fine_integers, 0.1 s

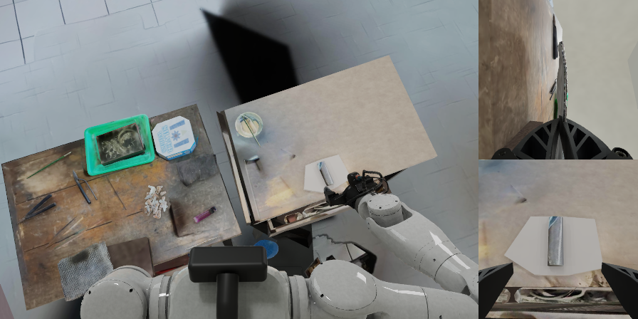R 320 -342 103, 55 21 -81, 35 -94 0, 88. L 7 431 78, 89 41 -19, 18 8 98, 9. Camera 39 -23 1246, 31 1 -95, 0 -100 -1
32049,-34205,10288,-28422,-5211,-9234,8794,658,43127,7827,10831,16928,13929,892

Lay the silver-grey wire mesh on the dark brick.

32062,-34198,10306,-28437,-5188,-9225,8940,1050,37733,7523,11509,16216,13333,0
